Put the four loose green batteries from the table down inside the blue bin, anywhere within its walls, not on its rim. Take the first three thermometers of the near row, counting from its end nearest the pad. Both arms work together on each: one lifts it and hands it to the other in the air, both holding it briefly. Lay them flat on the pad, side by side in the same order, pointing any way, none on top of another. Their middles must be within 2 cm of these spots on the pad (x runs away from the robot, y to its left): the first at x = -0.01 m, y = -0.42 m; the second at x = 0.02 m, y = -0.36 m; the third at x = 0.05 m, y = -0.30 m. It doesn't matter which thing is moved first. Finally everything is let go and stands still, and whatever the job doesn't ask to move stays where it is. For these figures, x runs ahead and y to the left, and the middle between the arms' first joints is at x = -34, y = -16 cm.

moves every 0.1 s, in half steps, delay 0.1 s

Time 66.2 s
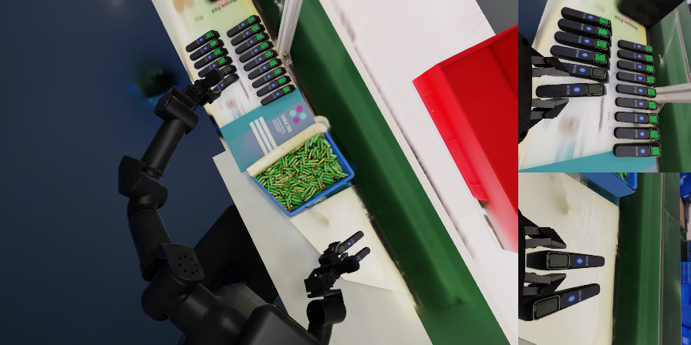C587 R574796189556575536554500416044e528739087 L452792350533583545556521420038e413715249

Re524498494 L506526505
L501528502
L502528499
L502518499
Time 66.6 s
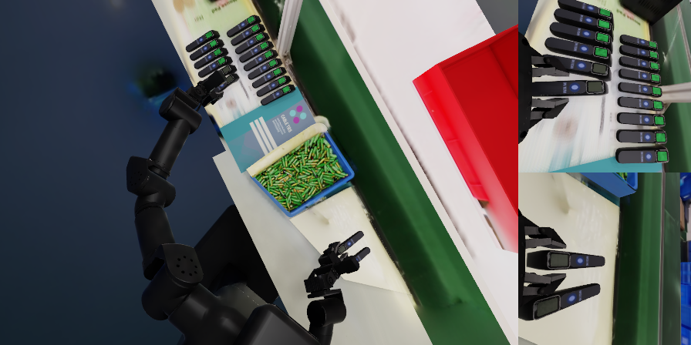C587 R574796189556575536555500416044e530739087 L453798351533583545556521420038e418717250

L500510500
L500502503500500500461
L501502502500500500461
L501500502500500500470
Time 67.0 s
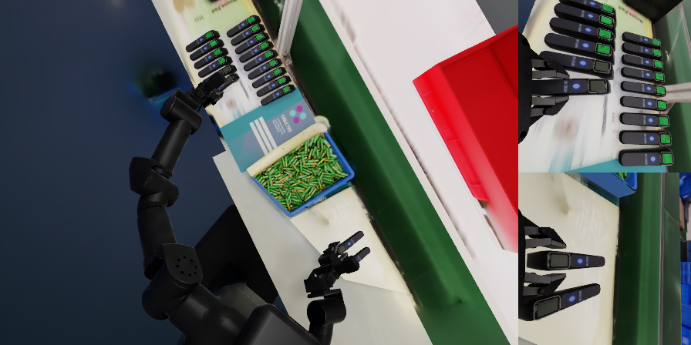C587 R574796189556575536554500416044e530739087 L453800351533583545557521420031e420717250

L500500500500500500470
L500500500500500500470
R500476500 L503472498
R500450500 L504444495
R504422502 L502406496
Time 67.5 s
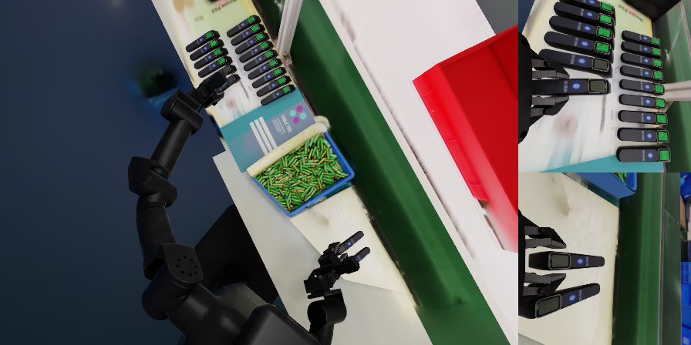C587 R574793189556575536554500416044e531739086 L454797350533583544557520420031e418717250

R503412500 L499390493
R504442502 L499426498
R504478502 L495474504
L494502499
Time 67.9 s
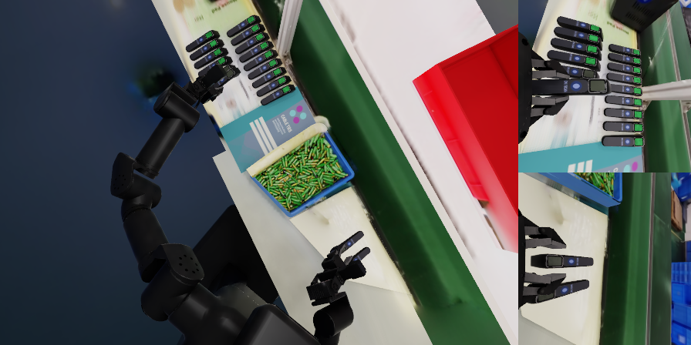C587 R574781189556575536555500416044e531739086 L455781349533583545556521420031e409712249

hold
hold
hold
R492500509498492501512 L506498485500508500490
R485498517498484501512 L516498472500514500490
